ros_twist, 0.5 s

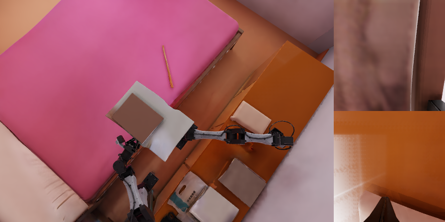R -481 -632 395, -14 -56 -81, -2 82 -57, 0. L 214 -27 652, 7 -100 7, 4 7 100, 52. Camera 56 -87 1728, 12 -15 -98, -79 -62 0

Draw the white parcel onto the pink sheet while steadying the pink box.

right_twist: {linear: {x: 0.000, y: 0.000, z: 0.000}, angular: {x: 0.00, y: 0.00, z: 0.00}}
right_gripper: {position: 0.000}
left_twist: {linear: {x: -0.001, y: 0.000, z: 0.000}, angular: {x: 0.00, y: 0.00, z: -0.01}}
left_gripper: {position: 0.014}
